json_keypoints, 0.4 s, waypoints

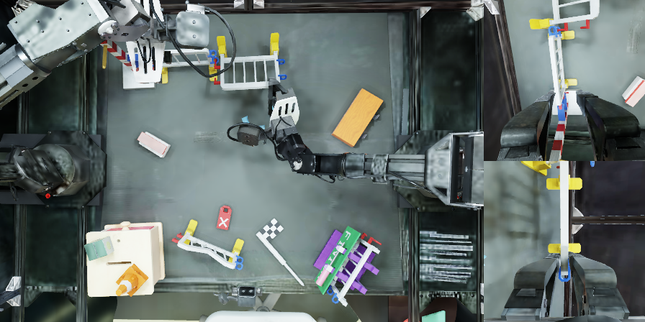R 204 -58 97, 86 30 -41, 42 2 91, 8. L 237 151 242, 16 -18 -97, -99 -1 -16, 21. Camera 8 -8 853, 2 3 -100, 0 -100 -3
{"right": {"points": [100.8, -94.1, 146.4, 198.4, -58.8, 84.6, 210.1, -58.2, 109.6]}, "left": {"points": [217.9, 172.6, 358.9, 216.5, 150.7, 239.1, 257.4, 151.1, 245.7]}}

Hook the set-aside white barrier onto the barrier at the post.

{"right": {"points": [121.8, -92.2, 185.4, 207.1, -55.6, 108.7, 219.1, -55.5, 124.7]}, "left": {"points": [217.8, 172.7, 358.9, 216.3, 150.7, 239.1, 257.6, 151.2, 245.8]}}
